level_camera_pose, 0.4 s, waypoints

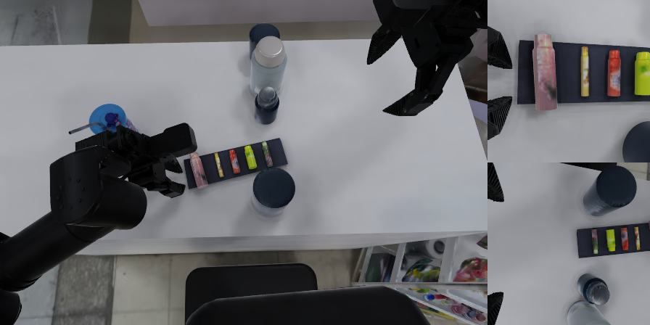R 232 478 293, -25 97 -4, -15 0 99, 95. L -153 694 190, 28 96 7, 25 0 -97, 33. Camera 716, 0 95 32, 100 0 0
R558620323475597496485500599095 L462673297528596507525500403033

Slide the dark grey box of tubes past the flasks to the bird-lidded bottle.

L468673301519598503519500402032
